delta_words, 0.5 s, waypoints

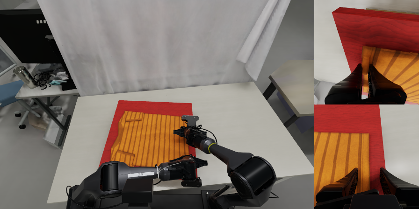R 150 767 431, 6 79 60, 100 -1 -9, 41. L 132 768 266, 19 87 45, -98 17 8, 12. Camera 889, -2 78 63, 100 3 0

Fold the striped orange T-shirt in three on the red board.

R left 3 up 11 away 6 tipaway 2 tipleft 1 open 1 L right 0 close 12
